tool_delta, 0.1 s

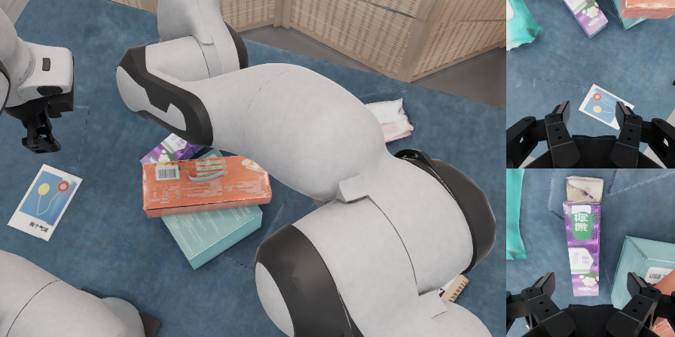R -132 876 454, -13 98 -13, 68 -1 -73, 85. L -342 778 388, 0 100 1, 12 1 -99, 55. Camera 1006, 0 93 38, 100 0 0

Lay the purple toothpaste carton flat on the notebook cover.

R501490520500498498501 L500500500500500500501
